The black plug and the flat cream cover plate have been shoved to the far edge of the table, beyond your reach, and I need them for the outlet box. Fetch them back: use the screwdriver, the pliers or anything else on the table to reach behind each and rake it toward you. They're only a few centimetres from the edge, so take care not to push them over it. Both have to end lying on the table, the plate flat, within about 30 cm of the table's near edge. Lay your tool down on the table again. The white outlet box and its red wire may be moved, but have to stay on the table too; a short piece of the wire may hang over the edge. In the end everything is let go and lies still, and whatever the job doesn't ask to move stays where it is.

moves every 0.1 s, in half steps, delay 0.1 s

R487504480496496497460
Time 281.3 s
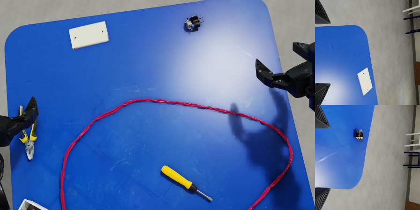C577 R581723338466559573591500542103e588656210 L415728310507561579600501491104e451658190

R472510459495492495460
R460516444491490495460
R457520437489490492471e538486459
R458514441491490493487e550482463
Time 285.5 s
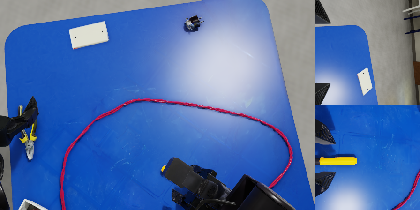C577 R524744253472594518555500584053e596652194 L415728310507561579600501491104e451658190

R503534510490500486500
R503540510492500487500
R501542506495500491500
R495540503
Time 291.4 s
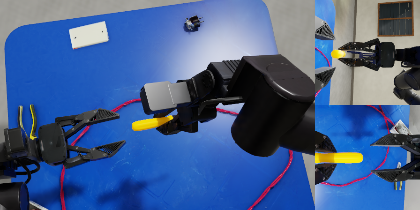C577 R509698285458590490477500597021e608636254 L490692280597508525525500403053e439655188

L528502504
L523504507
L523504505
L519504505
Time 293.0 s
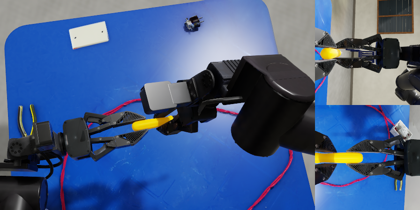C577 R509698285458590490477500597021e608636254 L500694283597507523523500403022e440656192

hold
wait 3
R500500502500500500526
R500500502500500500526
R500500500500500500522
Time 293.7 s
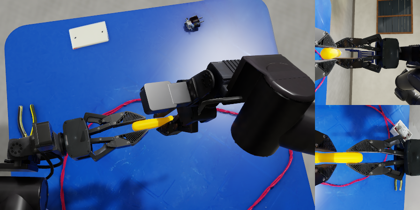C577 R509698285458590490477500597031e608636254 L501694282597507523523500403022e440656192

R500500500500500500509
hold
hold
hold
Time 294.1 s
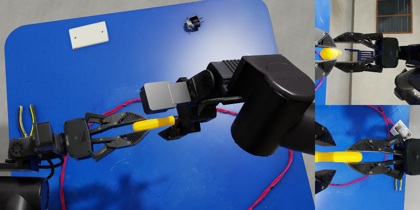C577 R509698285458590490477500597046e608635254 L501693282597506523523500403022e441656192

hold
R510482501
R518466505
R527460510499500506494
R531464509498502512494
R538490506495504519495 L493500503500490502490
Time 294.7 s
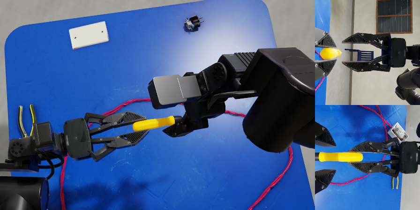C577 R512691286455589489477500597044e612633253 L501694282597506523523500403022e440656191

R534514503494504527500 L487498504499482504490e487492462
R542536502491508531500 L482498497497474504490e487488439
R542544500489508535500 L481498495497468504490
R544548500489508533500 L479502493495466503490
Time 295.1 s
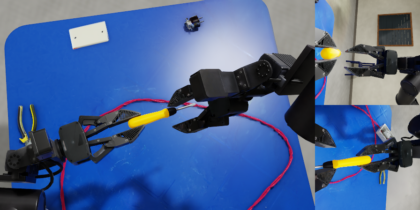C577 R517692287436575487478498598041e623632241 L498692285592508538538501408022e440654183

R544548500489508533500 L479500493495464503490
R542546500489508533500 L481498495495462503490
R540548500489508533500 L481496493496464501490
R535542499491506531500 L477500505493466503490e514480447
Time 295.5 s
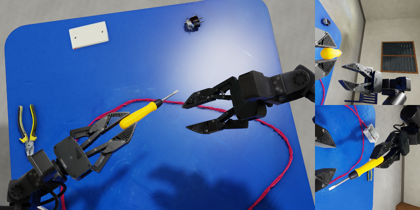C577 R524699287418555486483498598041e625634232 L492692285578512562562501422022e443651169

R530538500492506527500 L473506518491466505490e506484462
R518524501494504515500 L475512535487474506490
R506512501 L475520549483478506490
L477508549489482504490
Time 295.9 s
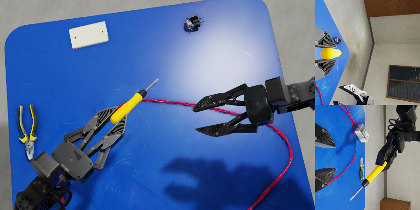C577 R529705287410541487485500599041e620640230 L486695291561521576578497438022e445649163

L476504553489484504490e486508524
L473512563485484506490e481512536
L475510563487486508490
L474508565487484506490
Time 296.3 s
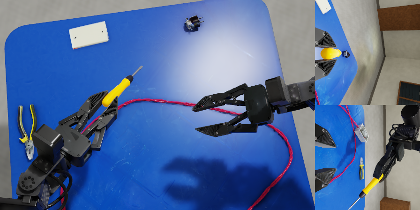C577 R529705287410541487486500599041e619640230 L480699301550533580586494449022e444651168

L474508567485484506490
L476506569487484506490e492516557
L473502571487484506490e489514563
L472510567485484506490
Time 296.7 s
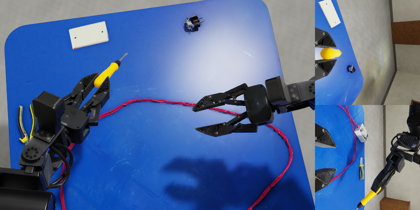C577 R529705287410541487485500599041e619640230 L474704313538546581592492461022e445655178

L472506569487484506490
L478508569487484506490
L473506573487482506490e500506585
L475504571487484504490e495500586
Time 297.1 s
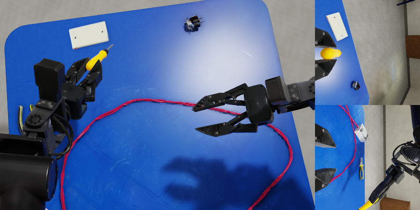C577 R529705287410541487485500599041e619640230 L467709325525557578596492475022e446657192

L471506571485486508490
L471506573485482506490
L477502573487484504490
L475506571487484506490e504478598
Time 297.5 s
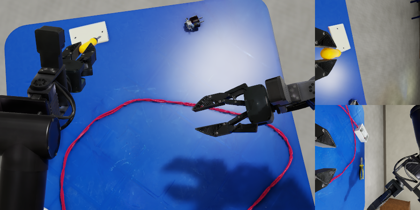C577 R529705287410541487485500599041e619640230 L461713337513568572599494487022e448656209

L469506574485482508490e499470601
L471506571485486508490
L480502568491488505490
L488506557493490503490
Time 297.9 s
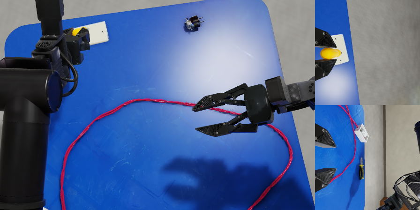C577 R529705287410541487485500599041e619640230 L455718349502577564600498500022e449651227

L487506547494492501490e495464562
L490502539496494501490e486464553
L484496526
L491500519
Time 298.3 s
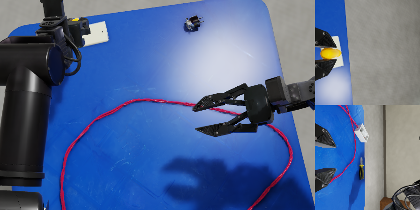C577 R529705287410541487485500599041e619640230 L453720357498579561600499505022e450645239

L493506519
L498506516
L502502516e489480523
L502502516500500502490e488478525
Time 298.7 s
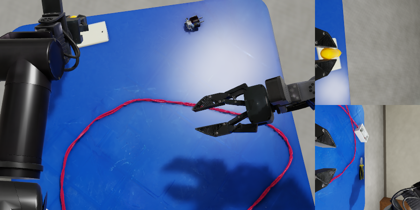C577 R529705287410541487485500599041e619640230 L452722359498579561600498506022e450642242

L486504516
L491502517
L501498510
L503494507
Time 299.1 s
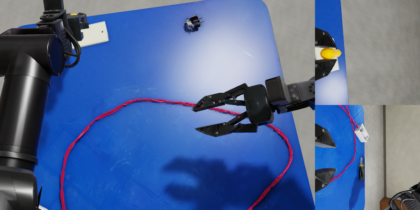C577 R529705287410541487485500599041e619640230 L451724362496580560600500506022e449639246

L501494504
L501496504
L502496502
L503496505
L502498502
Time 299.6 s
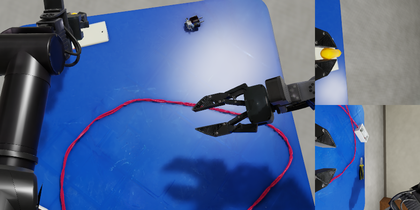C577 R529705287410541487485500599041e619640230 L451723362497580560600500506022e449639246

hold
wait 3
L501512504
L503524507
L506524503
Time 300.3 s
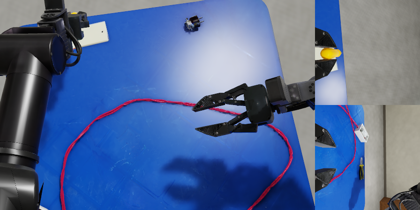C577 R529705287410541487485500599041e619640230 L451725363496579561600500506022e450638247

L504518501
L502514498
L505514497
L505512495e490500499
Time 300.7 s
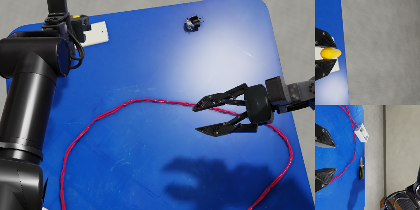C577 R529705287410541487485500599041e619640230 L451729362496579561600500506022e451637249

L505512493e487504494
L494512487
L495514481
L500516476
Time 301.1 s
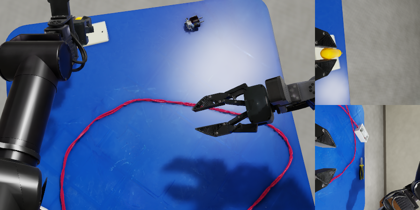C577 R529705287410541487485500599041e619640230 L453730362497579561600500505022e450637248

L502516472
L499514465
L496512461e468518469
L496512461494500499490e468512473
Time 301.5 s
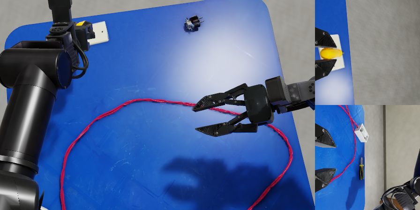C577 R529705287410541487485500599041e619640230 L454731358497579561600500506022e448641243

L495510463492502503490
L503508464494500501490
L505508464494500499490
L504508462494498499490
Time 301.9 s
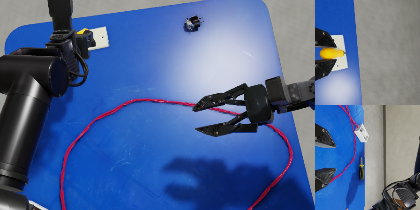C577 R529705287410541487485500599041e619640230 L454731352497581558600500505022e444643239

L503508464494498499490
L505508464494500499490e481506481
L503506464492500499490e478504483
L499506464494500501490
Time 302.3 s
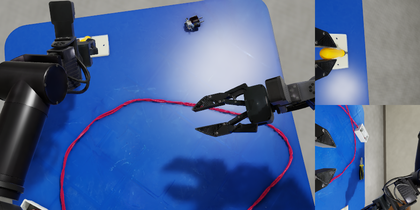C577 R529705287410541487485500599041e619640230 L456731345497583556600500506022e441645235

L503506464494500499490
L506508462494500499490
L503506464494500501490
L503506464494500499490
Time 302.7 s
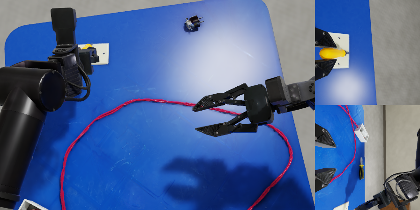C577 R529705287410541487485500599041e619640230 L457731339497585553600500505022e439647231

L503506464494500499490
L498506475
L499506480496500499490
L500504476
